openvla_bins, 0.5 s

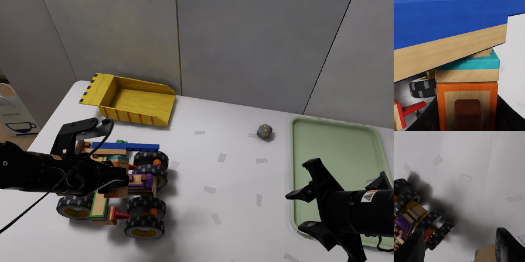R 175 134 500, -42 22 88, 41 91 -3, 51. L -154 94 564, 50 22 84, 87 -15 -48, 31. Camera 693, 0 -62 -78

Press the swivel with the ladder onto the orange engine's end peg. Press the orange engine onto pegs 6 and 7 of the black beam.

149 138 121 165 138 69 129 106 129 135 91 93 81 0
